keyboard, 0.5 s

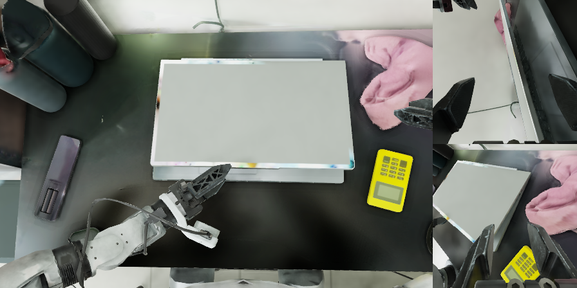R 263 705 164, -63 68 37, 77 51 38, 37. L -39 755 63, 80 22 56, -18 97 -13, 82. Camera 847, -6 99 15, 100 6 0

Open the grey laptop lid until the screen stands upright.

R> x1 L> r11 w16 x1
